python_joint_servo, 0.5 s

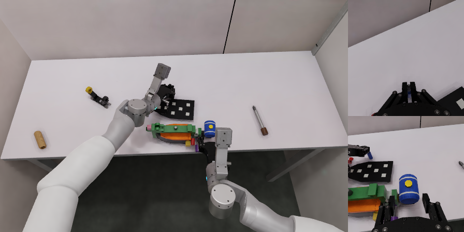R joints 29 40 -68 -117 66 6 -70, 469 -126 108, 90 -2 -43, -3 -100 -1, 50. L joints -66 7 89 -31 -76 7 -2, 719 14 50, 75 -43 -50, -50 -87 0, 5. Camera 147 -7 867, 47 1 -88, 0 -100 -1
right.servo_j([0.511, 0.703, -1.183, -2.046, 1.146, 0.105, -1.214])
right.gripper.move(0.050)
left.servo_j([-1.154, 0.125, 1.552, -0.549, -1.331, 0.119, -0.041])
left.gripper.move(0.005)

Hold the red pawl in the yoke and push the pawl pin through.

left.servo_j([-1.192, 0.198, 1.536, -0.698, -1.346, 0.182, 0.023])
left.gripper.move(0.000)
